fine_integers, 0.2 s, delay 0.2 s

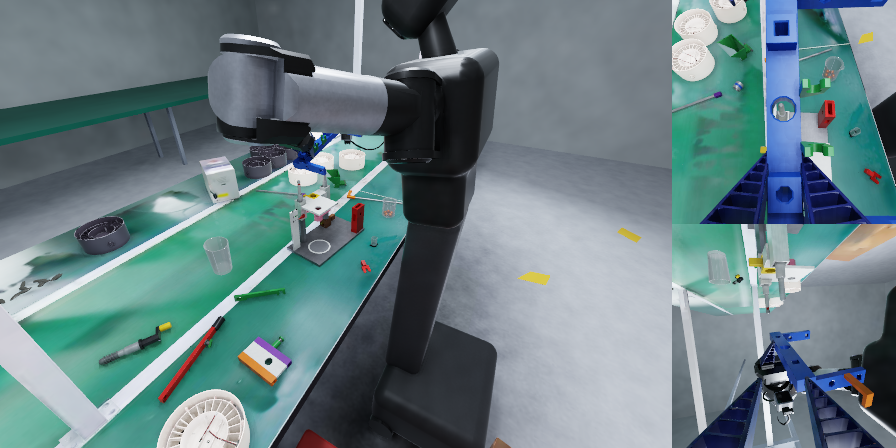R 360 -144 323, -19 93 -30, -98 -18 7, 41. L 329 71 316, -4 -71 -70, -100 7 -2, 28. Camera -163 769 644, 41 -72 -56, -87 -50 0
36015,-14394,32335,-15683,13726,12118,4116,32901,7144,31645,16807,-18149,7244,2808

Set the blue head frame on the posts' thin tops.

36000,-14393,32346,-15685,13720,12118,4200,34043,8160,29128,17613,-19873,5423,0
